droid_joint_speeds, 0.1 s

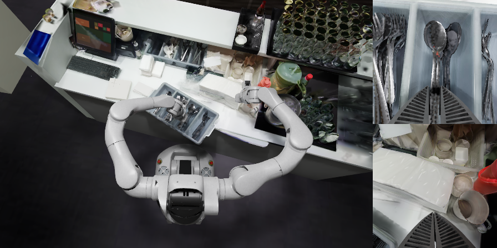R joints 47 -67 -125 -97 134 -46 -38, 608 -349 213, 42 0 -91, -1 -100 -1, 0. L joints -28 29 119 -95 -142 39 39, 500 22 76, 17 -14 -98, -49 -87 4, 19. Camera -49 8 1393, 37 -1 -93, 2 -100 1

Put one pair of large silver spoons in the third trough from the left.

[0.00, 0.00, 0.00, 0.00, 0.00, 0.00, 0.00, 1.00, 0.00, 0.00, 0.00, 0.00, 0.00, 0.00, 0.00, 0.89]
